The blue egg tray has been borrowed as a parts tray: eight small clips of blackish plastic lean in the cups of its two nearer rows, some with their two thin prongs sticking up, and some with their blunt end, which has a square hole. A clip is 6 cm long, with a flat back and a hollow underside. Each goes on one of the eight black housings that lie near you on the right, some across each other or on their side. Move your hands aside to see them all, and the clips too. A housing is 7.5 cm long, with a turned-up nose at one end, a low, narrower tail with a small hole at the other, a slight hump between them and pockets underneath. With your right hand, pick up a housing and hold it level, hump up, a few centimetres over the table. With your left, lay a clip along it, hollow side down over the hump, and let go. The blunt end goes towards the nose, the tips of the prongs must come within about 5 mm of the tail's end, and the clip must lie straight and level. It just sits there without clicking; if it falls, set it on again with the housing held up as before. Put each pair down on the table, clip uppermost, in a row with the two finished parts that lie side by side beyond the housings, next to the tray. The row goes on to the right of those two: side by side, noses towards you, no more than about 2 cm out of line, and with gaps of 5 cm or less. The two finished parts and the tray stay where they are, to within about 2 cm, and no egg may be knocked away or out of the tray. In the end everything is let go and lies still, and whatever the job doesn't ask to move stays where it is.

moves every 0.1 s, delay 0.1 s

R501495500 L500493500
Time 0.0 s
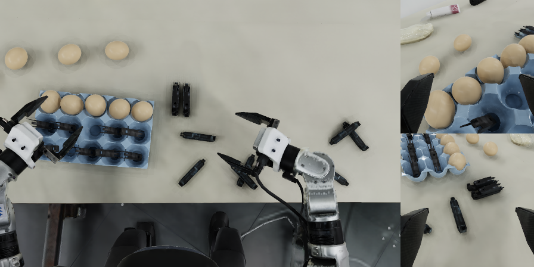C580 R523694285413528542542494591082e564678217 L444692292560524577576516437082e428678213

R502491501 L499486499499501500500
R514484503499505500468 L495481495496505502468
R525480505499510499468 L492481492492509503468
R534483506499514499482 L490486490490511503481
R539487507499516499500 L490490491490511502500
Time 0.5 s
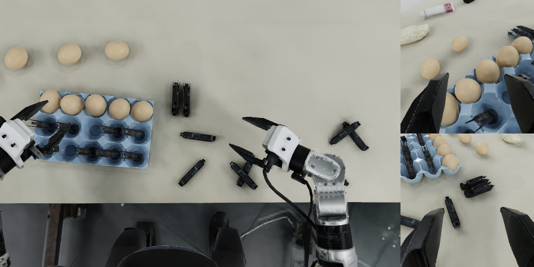C580 R531689286418530549549495587051e566676216 L442686290565532568568514428051e424673214

R539490508499515499500 L490493491491510502500
R540490509499515498500 L490493491492510503500
R542491509498516498500 L489494490491511504500
R543493508498516499500 L489494491492511505500
R543493507498517499500 L489494491492511505500
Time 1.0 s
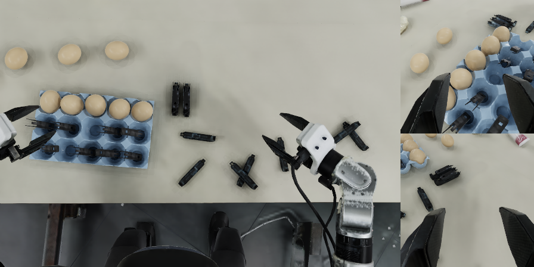C580 R548686288432534565567495574051e569672212 L437683286574544551554507416050e420665219

R544493507498517499500 L489495490492511506500
R543492507497516499500 L488496490492510507500e494476511
R544492507497516499500 L488496490492511507500e495475511
R545492507497517499500 L489495489492512506500
R544491508498517499500 L489495490493511506500
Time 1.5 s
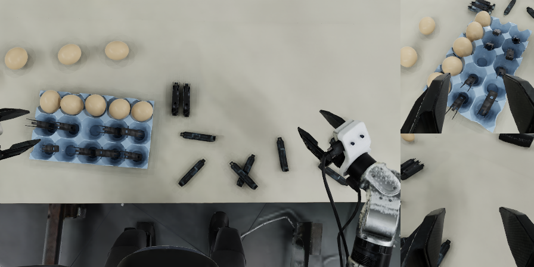C580 R566684290449539577583497556051e572669211 L433679282576557532537502407050e418654225

R544491508498517499500 L489498490494508506500
R545492507498517499500 L491501491494506504500
R544492506498516499500 L493504491494505503500
R541493505498515499500 L492504494495502502500
R535494504498513499500 L493506495496500500500
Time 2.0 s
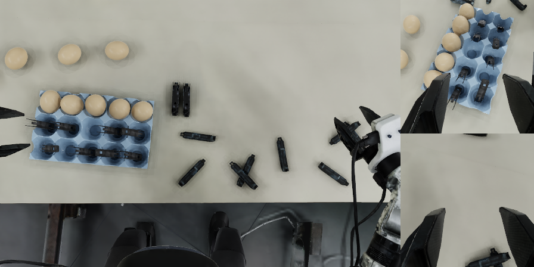C580 R583682292468541585593498536051e574665214 L431677279575564519524500403050e418643230

R530495503498511499500 L493505497497499500500
R525495502498509499500 L494502498
R521496502499508499500 L494500500
R516497501499506499500 L494499501
R513497501499505499500 L496497502
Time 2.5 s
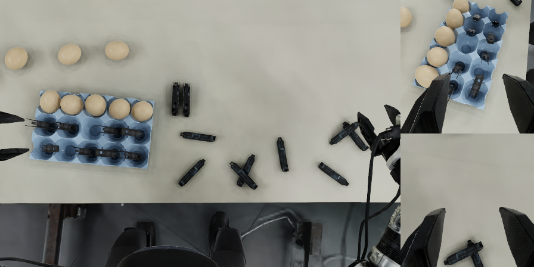C580 R592681292478543587597499525051e574663216 L430678278574565517525497403050e419640231

R512497501499504499500 L498498501
R512496501499504499500
R513496501499504499500
R512496501499504499500
R509498500500503499500
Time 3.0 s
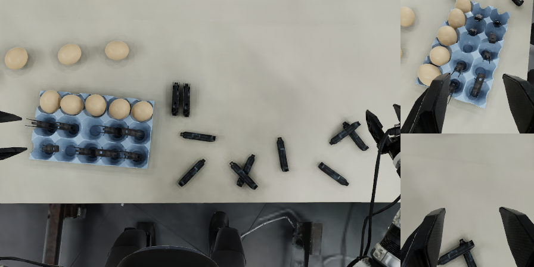C580 R596680293482544588598500520051e575662217 L430678278574565518525498403050e419640231

R506498499
R504497500
R504497500
R504497500
R504497500
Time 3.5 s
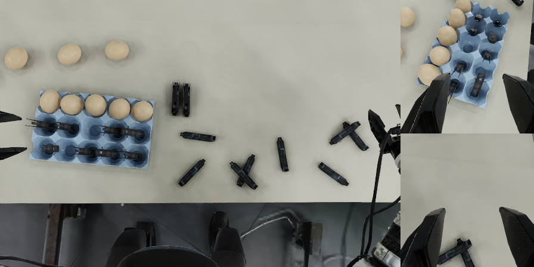C580 R597680293483545588598500519051e575661218 L430678278574565518525498403050e419639231

R503497500
R502497500
R501498500
hold
hold
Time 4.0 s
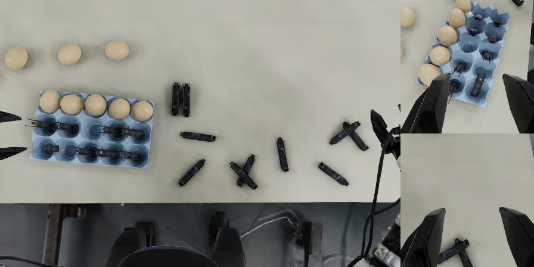C580 R597680293484544588598499518051e575661218 L430678278574565518525498403050e419639231

hold
R493502499499497500483 L505503500499501502483
R486504498499494500483 L510505499499502505483
R473510496498488499491 L519511497497504511491
R463514495498484500500 L526515495495505515500
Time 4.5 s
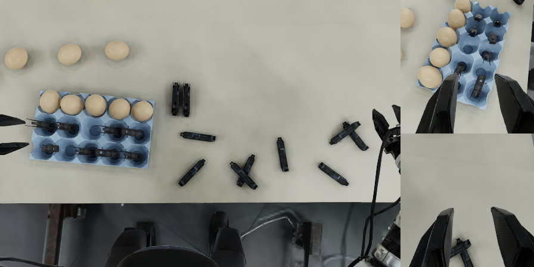C580 R595680292481545587598498522034e575661217 L432678279572567517524499403034e419638230

R465512496498485500500 L525516495495505514500
R464512496498485501500 L525517494495506514500
R461513495498483501500 L526517496496506515500
R462513495498484501500 L525513497497506515500
R461513494498484500500 L525514497497506516500
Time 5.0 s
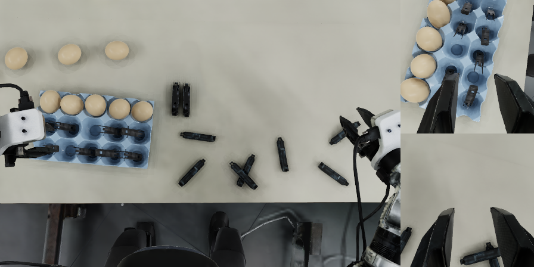C580 R580685292463548580590497544034e574664215 L442684277558581508517498401034e419635229

R460515494498483500500 L527514497498506517500
R463514494498484500500 L525513497499506516500
R463514494498484500500 L524513497499506516500
R460514494498483500500 L525513498500506517500
R462513495499484500500 L523511499500505516500
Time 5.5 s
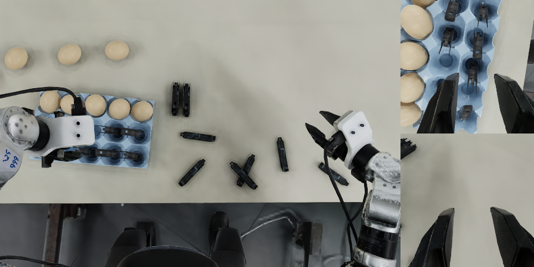C580 R562690291444550566575498566034e573666216 L455690275536593500508496400034e422635236

R462513494499483500500 L523511499501505516500
R460514493498482500500 L523512499501505517500
R463513494498484500500 L521511499502505516500
R462514493498484500500 L520511500502505516500
R460514493498483499500 L521511500503505516500
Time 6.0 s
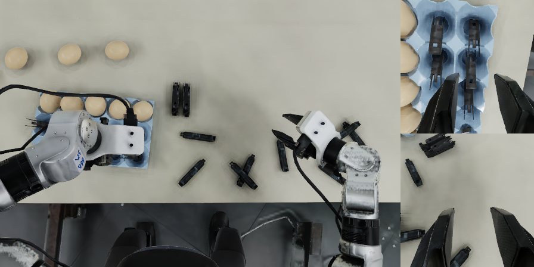C580 R547695290430551550557498582034e570669220 L465695273515599496500496400034e432636248

R463513493498484499500 L519509501503505515500
R463514493498484499500 L512506503503503512500
R461515492498483499500 L509504504503502509500
R464514493498484499500 L508502505504501506500
R468513493498486499500 L505500505504501504500
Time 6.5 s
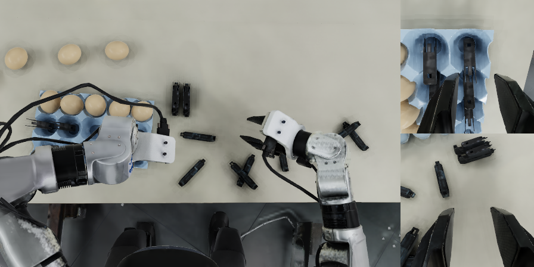C580 R530700288422554531536497593034e567671226 L473698272498600495494495400034e442638256

R472511493499487500500 L502498505504501502500
R475509494499489500500 L502497505503501501500
R479507495499491500500 L502497504503502500500
R482506496499493500500 L502498504503502500500
R486505497499494500500 L502498504503502500500
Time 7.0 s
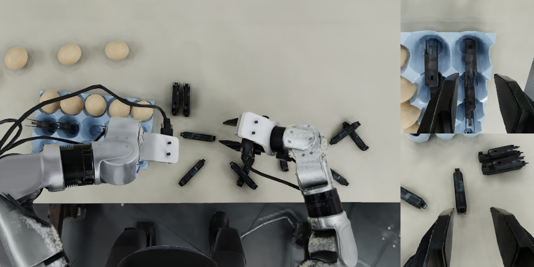C580 R521703287419555520523498597034e563673230 L473698272497600496495496400034e444638257

R488504497499495501500 L502498503
R488503497499495501500 L502498502
R488502497499495501500 L501499501
R487502497499495500500
R487502497499495500500
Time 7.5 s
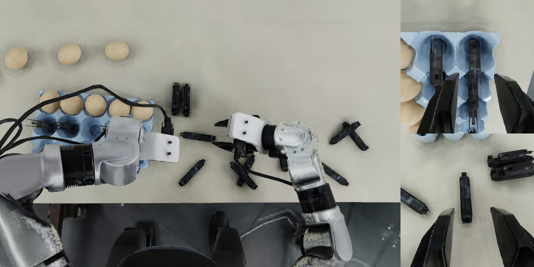C580 R517705287418556515517498599034e562674232 L473698273497600499494498400034e444638257

R490502498499496501500
R493501498 Le501495500
R495500498 Le501495500
R495499498 L500501497
R495499498 L499502499
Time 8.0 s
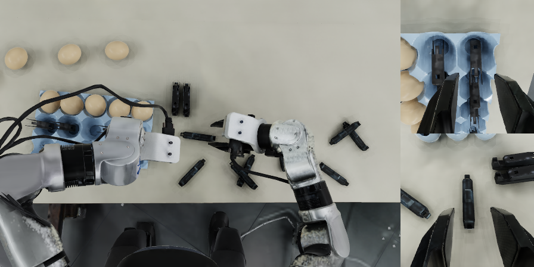C580 R516706287418556513514498599034e561674233 L473697273497600499493499400034e444637257

R495499498
R496499499
R497499500
hold
hold
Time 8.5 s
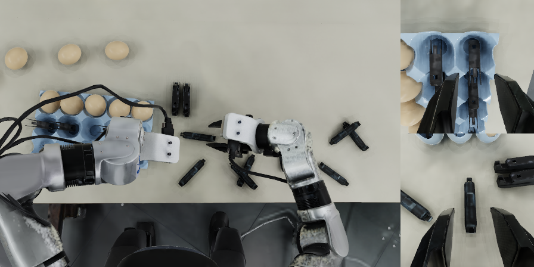C580 R515706286417555512513499599034e560674233 L473698273497600498494498400034e444637257

hold
hold
R500504500500500500494 L500502500500499500487
R500508500500500500494 L500504501500499500487
R500514500 L500510501500497500494
R502519500 L500514501500496500500
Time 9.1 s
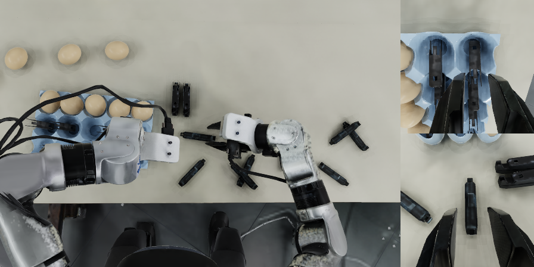C580 R514707286417554511512499599028e559675234 L473699273497600498495498400022e445638257

R502519500 L500515501500496500500
R503517500 L500514502500497501500
R502512499 L500512502
R502509499 L499511502
R501505499 L498509502
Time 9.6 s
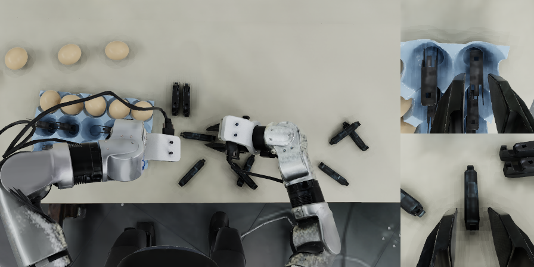C580 R514712287417554511512499599028e558676234 L473705273496600497499497400022e446642258

R501504499 L500508501
R501503499500500499472 L500505500
R501503499500500499472 L499504501
R501503499500500499487 L499502501
R501503499500501499488
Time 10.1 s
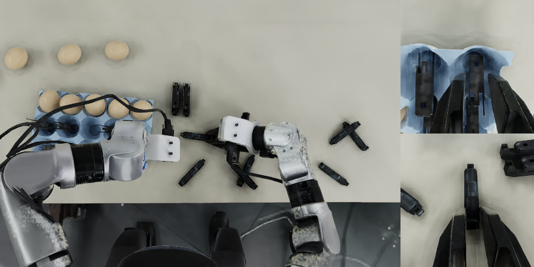C580 R514713287417555511512498599013e558676234 L473708273496600497499497400022e446644258

R501503499500501499488 L499501501500500500478
R501502499499501500488 L499501500500500500478
R501502499 L500501500500500500488
R501502499 L500500500500500500488
R501502499 L500500499500500500488
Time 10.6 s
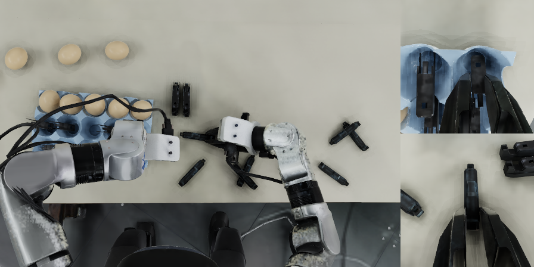C580 R514713287417554512513498599013e558676233 L473708274496600498499498400013e446644258

R500497499 L500500499
R498492498
R487484494500504500490
R476476492501508500490
R478477495502507501490
R481481496501506501490 L500496500
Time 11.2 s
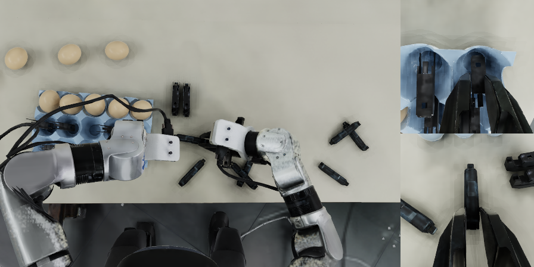C580 R509708284419556516519499598013e559677231 L473708274496600498499498400013e446644258

R481486496501506501490 L500491500
R485489497501504502490 L501482500
R492493499 L502474500500500498490
R498496500 L507475501500502493490
R498496500 L511480501499503488490
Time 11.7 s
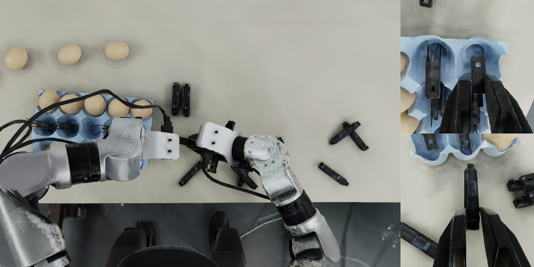C580 R505706283420556521525499597013e558678230 L473702274497600499499499400013e444641257

R498496500 L517487502499506483490
R499497501 L521491503499507479490
R499498501 L523493502498508477490
L524493503498508476490
L524491505499508476490
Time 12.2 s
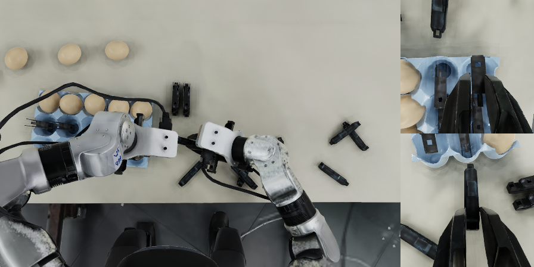C580 R504705283419555521525499597013e558678230 L479699274523597495491497400013e438641254

L524491506499508476490
L523490506498508477490
L522490506498507478490
L515491505499505484490
L514494503499504488490
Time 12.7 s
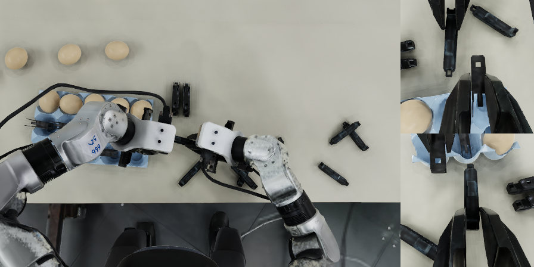C580 R504705283419555521525499597013e558678230 L488698276553584487480497402013e435646252

L513496501499503491490
L513497500499502492490
L512497501499502492490
L511498501499502494490
L510499500500501496490
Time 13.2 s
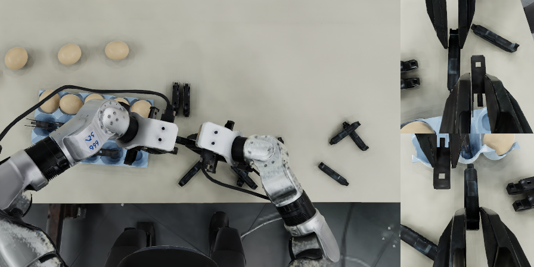C580 R504705283419555521525499597013e558678230 L492699276560578484477497403013e436649252

L508499500
L507499499
L505498499
L503497500
L503497500
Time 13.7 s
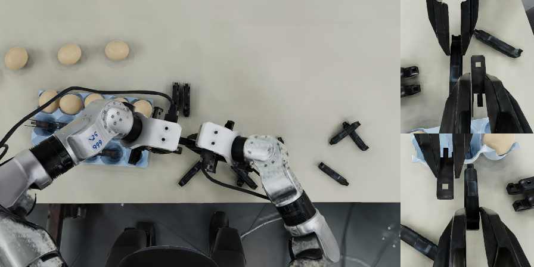C580 R504705283419555521525499597013e558678230 L494700276561578484477498403013e437650252

L503497500
L502497500
L502497500
L502497500
L501498501
L501498501
hold
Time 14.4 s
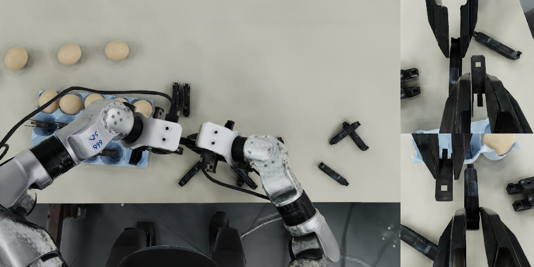C580 R504705283419555521525499597013e558678230 L494700276562577483477498403013e437650252

hold
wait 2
L502500503501501497490
L503499507502502494490
L504500510503503492490
L503502512503503493490
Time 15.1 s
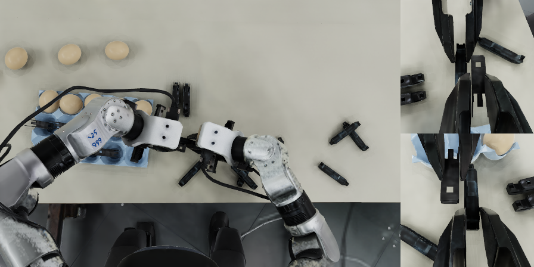C580 R504705283419555521525499597013e558678230 L496699278566573484475501403013e438651253

L502502510502502495490
L501503507501501497490
L500505505
L499507503
L498507502
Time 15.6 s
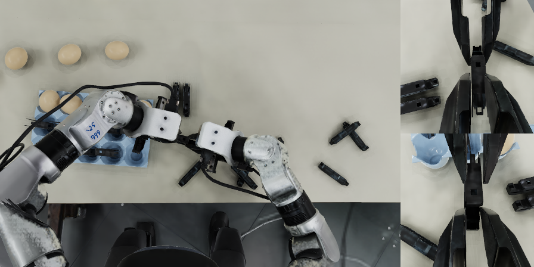C580 R504705283419555521525499597013e558678230 L497700282570570484474504404013e440654253

L498508500
L499508499
L498508498
L498507498
L498505498
